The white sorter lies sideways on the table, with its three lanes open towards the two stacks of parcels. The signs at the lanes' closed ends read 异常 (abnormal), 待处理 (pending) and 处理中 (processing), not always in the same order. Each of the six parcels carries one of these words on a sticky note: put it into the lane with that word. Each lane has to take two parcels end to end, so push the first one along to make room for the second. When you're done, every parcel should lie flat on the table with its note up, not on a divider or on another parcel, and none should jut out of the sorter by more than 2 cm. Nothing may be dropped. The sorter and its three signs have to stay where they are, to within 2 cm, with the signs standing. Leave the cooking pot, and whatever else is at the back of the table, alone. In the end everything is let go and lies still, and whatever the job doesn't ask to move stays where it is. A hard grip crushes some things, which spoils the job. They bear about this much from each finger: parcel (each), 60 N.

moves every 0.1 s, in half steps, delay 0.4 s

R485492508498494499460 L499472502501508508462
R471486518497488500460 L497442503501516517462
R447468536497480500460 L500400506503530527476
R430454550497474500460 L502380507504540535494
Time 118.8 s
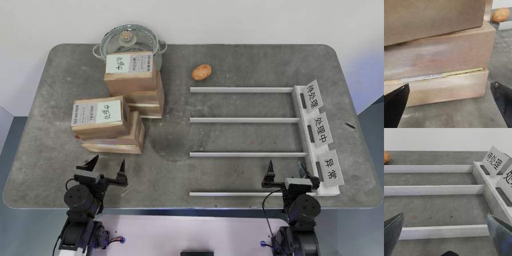C564 R579694314505525597600501495088 L435697319516531594599501483088

R410442565498470499460 L499372520504548541500
R399440574498468499476 L497380531503554542500
R392442581498468499495 L490410557501556538500
R388446583498468499500 L486438578501558535500
R384450582498466499500 L479468595501556533500
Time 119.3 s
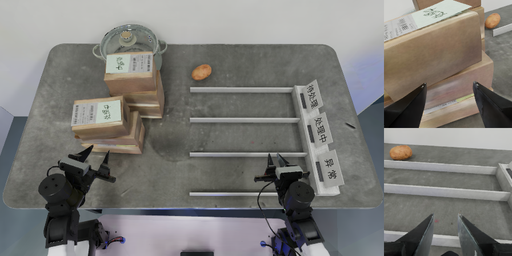C564 R568690321490532594599500511014 L432675321524532592593519469050

R382454581498466499500 L475478602504556532500
R382458581498466499500 L474492607506554529500
R382460578498466499500 L475500605506552526500
R382464578497468497500 L479510598506548524500
R382468575497468497500 L484512589506546521500
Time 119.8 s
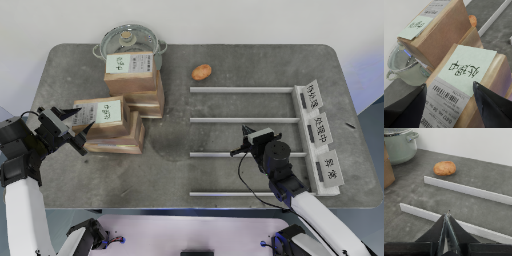C564 R541678341466535587593500536000 L427656340548543576563543436050

R382472575497466497500 L484516579507540517500
R382474575497466497500 L488522572505536515500
R391476567497468497500 L491520559505530512500
R399482558497472497500 L496522547505526510500
R426494542497478497500 L499522531502518504500
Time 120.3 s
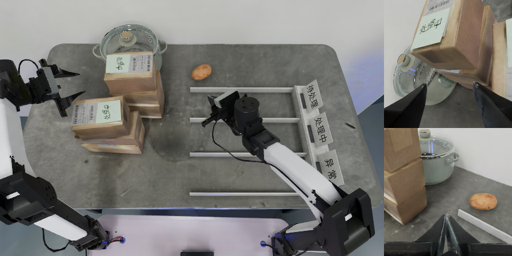C564 R513667362445536576581499559000 L418656367562552558525557422050

R448504526497484497500 L501520520499512502500
R474510512497492497500 L505514507497506500500
R487512502 L506514500494504498500
R493512499 L506512500495502496500
R493510499 L507512498495502496500
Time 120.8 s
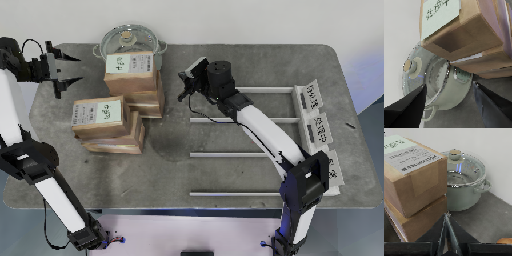C564 R491660377431536563567499574000 L415659381566556550503564424050

R492510501 L506512500495500496500
R494508500 L506506500
R497506500 L506504500
L503504500
hold
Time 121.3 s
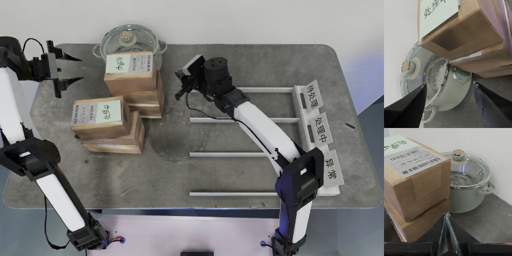C564 R489660378430537561565499576000 L415660382567556549502564423050

hold
hold
hold
R500500500500496500500 L507496492492494509500
R502500501 L510488485484486518500
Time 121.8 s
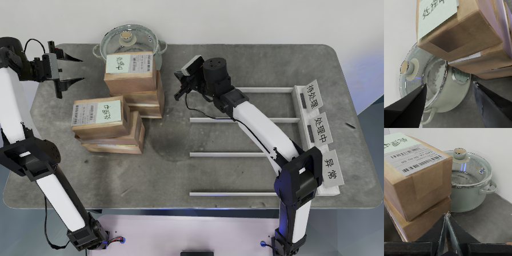C564 R489661378430537561565499576000 L415660382567556548502564423050

R504500501500494500500 L517480475478474531500
R505500504 L516476469476466537500
R503500503500494500500 L511482475480470533500
R504502501 L503492481483474522500
L494500489490484512500
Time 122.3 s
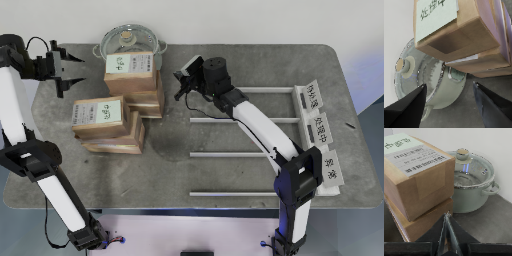C564 R488661378428537559563499577000 L417659380561564547502558419050

L493498496496492507500
L493498499
L494500500
hold
hold
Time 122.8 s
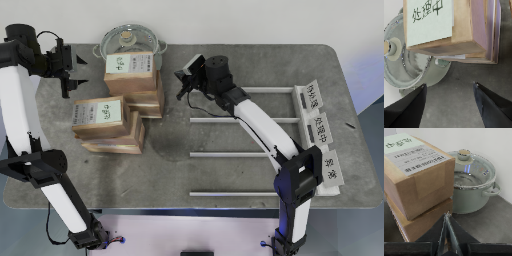C564 R489661378427537557561499579000 L420656375540579547507548413050

hold
hold
hold
hold
hold
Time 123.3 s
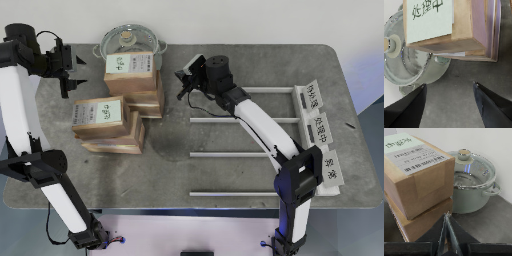C564 R489661378427537557561499579000 L420656375538580547507548413050

R488504508 L508510507
R475510513 L517520514
R456516520 L529532525501502498500
R444516525500504500500 L535540530
R444516525 L535538530
R448516524 L536530529503500500500
R459510517 L530518521
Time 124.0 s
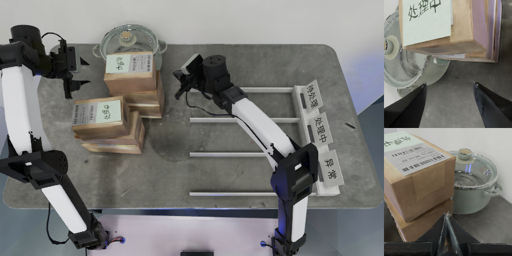C564 R486663380426537557561499579000 L422659377538580546506548412050

R467508511 L527512515
R461502490497494503500 L534498506502504494500
R455500472496486505500 L549486498503512487500
R453498462498482506500 L558480494503516481500
R444496452496478507500 L568476492504518477500
